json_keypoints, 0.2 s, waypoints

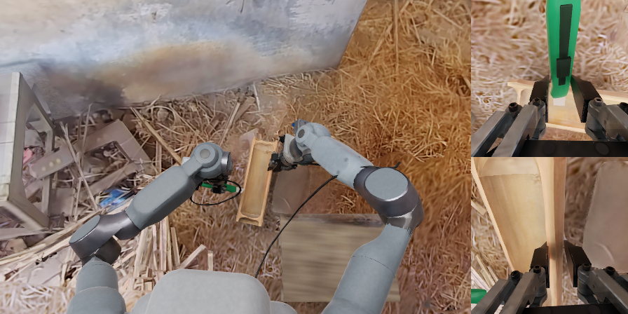R 540 -122 170, -3 32 -95, -5 -95 -32, 19. L 453 34 211, 5 -12 -99, 100 -7 6, 24. Camera 64 -26 1553, 35 2 -94, 8 -100 1
{"right": {"points": [543.2, -160.5, 283.9, 541.0, -103.6, 176.6, 539.2, -140.3, 164.1]}, "left": {"points": [447.3, 48.2, 330.0, 475.0, 32.0, 212.3, 431.3, 35.1, 209.7]}}

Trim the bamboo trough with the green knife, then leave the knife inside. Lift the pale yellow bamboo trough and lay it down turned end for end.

{"right": {"points": [542.6, -158.4, 284.8, 540.0, -110.1, 174.5, 539.1, -129.0, 168.1]}, "left": {"points": [448.1, 46.9, 330.4, 464.0, 31.5, 212.1, 444.1, 32.9, 210.9]}}
